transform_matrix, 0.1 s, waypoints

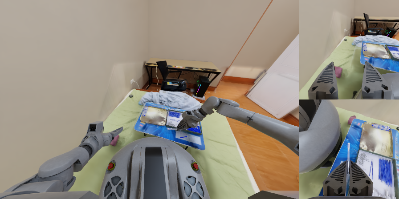R 409 -222 86, 3 43 -90, 100 3 5, 8. L 338 271 208, 77 -1 -64, -1 -100 0, 119. Base. Camera 43 24 730, 75 0 -66, 0 -100 1
right matrix: -0.052 0.998 0.031 0.409 0.904 0.033 0.427 -0.222 0.425 0.050 -0.904 0.086; gripper: 0.008
left matrix: 0.641 -0.008 0.768 0.338 -0.004 -1.000 -0.007 0.271 0.768 0.001 -0.641 0.208; gripper: 0.119
base: 0.000 0.000 0.000

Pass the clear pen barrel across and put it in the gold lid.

right matrix: -0.138 0.989 -0.048 0.429 0.903 0.146 0.403 -0.172 0.406 0.012 -0.914 0.126; gripper: 0.004
left matrix: 0.641 -0.008 0.767 0.338 -0.004 -1.000 -0.007 0.271 0.767 0.001 -0.641 0.207
base: 0.000 0.000 -0.001
